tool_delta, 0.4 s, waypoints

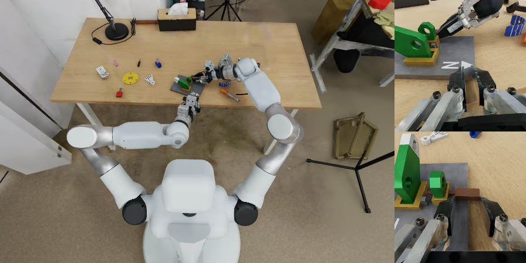R -9 855 789, -81 52 28, 35 4 94, 31. L 4 858 666, 26 33 90, 96 0 -28, 9. Camera 877, 1 88 48, 100 -1 0

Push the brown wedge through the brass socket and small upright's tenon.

R499496501501500500491 L500500500500500500499
